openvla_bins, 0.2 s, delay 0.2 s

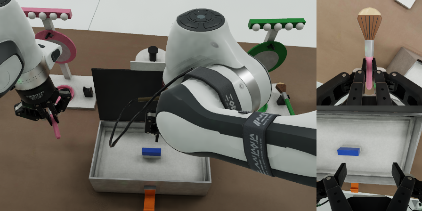R 37 82 660, -7 60 80, 100 5 5, 78. L -273 36 701, -1 59 81, 91 -33 25, 12. Camera 733, 1 -59 -81

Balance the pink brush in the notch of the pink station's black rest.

120 135 136 128 129 128 226 132 120 140 127 136 137 0
